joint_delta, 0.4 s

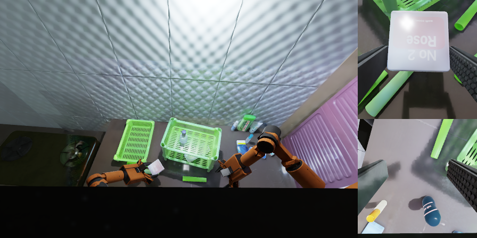R joints 125 -62 -131 -104 59 102 -56, 254 -201 177, -8 24 -97, 96 29 0, 71. L joints -68 -76 134 -115 -3 50 12, 323 135 105, 37 -53 -76, -81 -58 1, 68. Torso joints 197. Base. Camera 57 0 944, 59 0 -81, 1 -100 0

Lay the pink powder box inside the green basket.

R482578536502541472461491 L461513472524489505447497
